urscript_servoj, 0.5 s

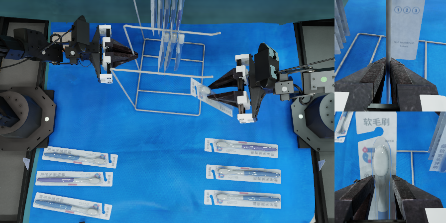R joints -5 -23 53 -32 -7 32, 24 -86 201, 2 91 -42, 100 -4 -3, 18. L joints 42 0 60 45 -57 -20, 153 113 135, 7 -98 -17, -100 -7 -2, 2. Camera -162 28 768, 24 -1 -97, 0 -100 1
servoj([-0.0909, -0.4067, 0.9271, -0.5578, -0.1164, 0.5542]) # right
rq_move(182) # right
servoj([0.7255, 0.0037, 1.0527, 0.7893, -0.9976, -0.3455]) # left
rq_move(248) # left

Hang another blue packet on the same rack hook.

servoj([-0.7805, -0.4604, 1.1730, -0.8886, -0.9903, 0.6339]) # right
rq_move(237) # right
rq_move(255) # left
